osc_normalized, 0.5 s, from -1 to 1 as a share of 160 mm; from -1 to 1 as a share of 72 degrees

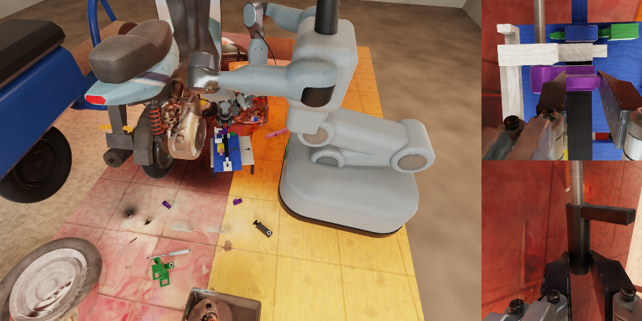R 475 -220 175, 73 22 -64, 61 21 77, 15. L 403 -92 199, 13 -27 -95, -95 -32 -4, 22. Camera 63 880 1126, 16 -63 -76, -97 -25 0

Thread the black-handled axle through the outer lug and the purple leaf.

[-0.009, 0.041, 0.000, 0.000, 0.000, 0.000, 1.00, 0.001, 0.003, -0.001, 0.000, 0.000, 0.000, 1.00]
